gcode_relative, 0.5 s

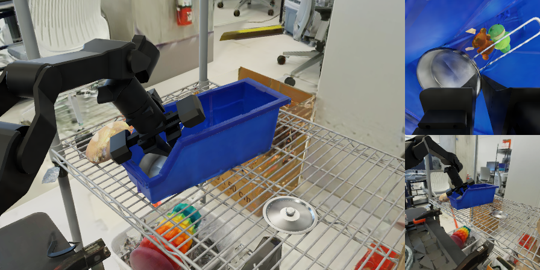R 495 275 73, 47 -12 -87, 75 -47 47, 4. Camera 150 -241 509, 53 66 -54, 78 -63 0

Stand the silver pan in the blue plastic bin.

G91 G1 X1.2 Y-0.6 Z2.2 A-0.2 B0.1 C-0.1 S19.9
